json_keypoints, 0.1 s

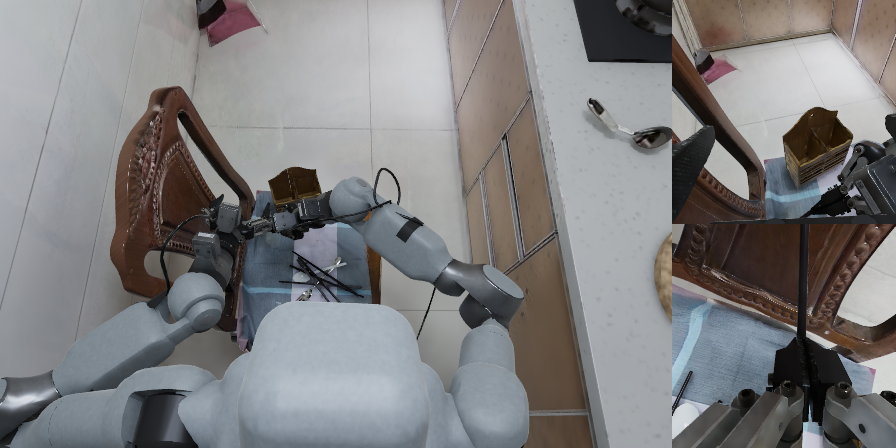R 461 189 218, 5 69 -72, 91 26 31, 5. L 452 213 417, 88 -11 -46, -13 -99 -1, 100. Camera 4 -3 1379, 38 1 -92, 5 -100 1
{"right": {"points": [454.5, 106.0, 304.4, 449.2, 185.6, 213.9, 471.8, 192.0, 221.6]}, "left": {"points": [346.0, 226.2, 472.4, 443.7, 153.2, 416.2, 459.4, 272.6, 417.5]}}

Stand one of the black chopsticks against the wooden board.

{"right": {"points": [468.1, 120.9, 282.9, 466.1, 214.4, 207.0, 485.7, 215.8, 210.9]}, "left": {"points": [346.0, 226.3, 472.3, 443.6, 153.3, 416.0, 459.4, 272.6, 417.4]}}
